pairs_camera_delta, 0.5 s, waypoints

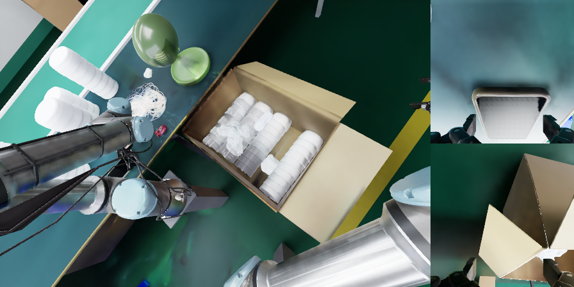R 635 -160 599, -42 -10 90, -45 89 -11, 87. L -409 89 856, -25 72 65, 69 60 -40, 88. Camera 698, -31 -26 -92

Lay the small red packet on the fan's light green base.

R: position x=+0 y=+0 z=+0 grip=+1 | L: position x=+0 y=-10 z=-16 rotation rx=-0.1 ry=-0.2 rz=-0.5
